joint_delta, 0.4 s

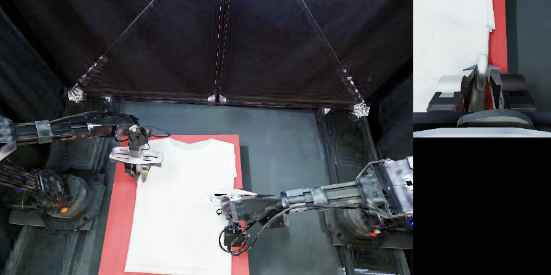R joints 6 16 6 -22 71 -75, 26 -54 98, 36 -1 -93, 1 -100 1, 12. L joints 31 -6 38 -18 71 -51, 62 234 99, -36 3 -93, 3 100 2, 10. Camera -154 21 848, 45 1 -89, 6 -100 1

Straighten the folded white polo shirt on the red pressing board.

R500498503500499498488 L503496499505496501490
